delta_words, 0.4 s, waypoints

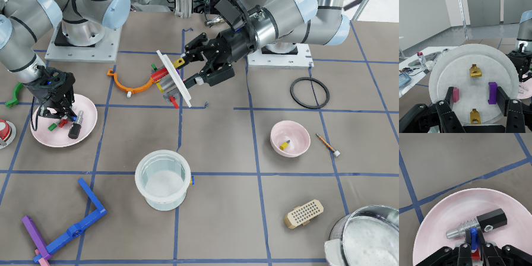R -354 758 487, 26 96 -11, -36 -1 -93, 12. L -13 485 428, -85 30 -44, -41 15 90, 62. Camera 801, 5 86 50, 100 -5 0

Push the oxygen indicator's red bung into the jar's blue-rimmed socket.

R right 1 up 40 away 1 tipaway 0 close 12 L right 0 close 41
